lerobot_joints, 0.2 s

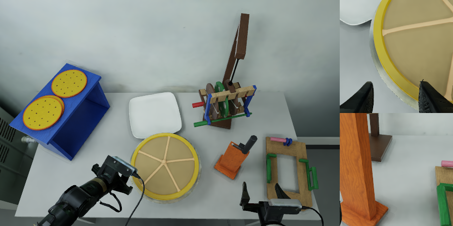R joints -4 -2 3 -2 18 1, 179 -300 150, 96 -5 -28, -4 -100 3, 99. L joints -32 53 -36 2 35 -1, 223 162 190, 58 -30 -76, -52 -85 -6, 36. Camera -2 -11 944, 51 2 -86, 0 -100 -2
{"right_j1.pos": -3.6, "right_j2.pos": -1.7, "right_j3.pos": 3.4, "right_j4.pos": -2.3, "right_j5.pos": 18.2, "right_j6.pos": 0.6, "right_grip.pos": 100, "left_j1.pos": -32.1, "left_j2.pos": 52.8, "left_j3.pos": -35.7, "left_j4.pos": 2.0, "left_j5.pos": 34.8, "left_j6.pos": -1.4, "left_grip.pos": 36}

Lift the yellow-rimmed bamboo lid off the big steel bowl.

{"right_j1.pos": -3.6, "right_j2.pos": -1.7, "right_j3.pos": 3.4, "right_j4.pos": -2.3, "right_j5.pos": 18.2, "right_j6.pos": 0.6, "right_grip.pos": 100, "left_j1.pos": -37.0, "left_j2.pos": 63.0, "left_j3.pos": -45.6, "left_j4.pos": 0.2, "left_j5.pos": 39.9, "left_j6.pos": -0.4, "left_grip.pos": 36}
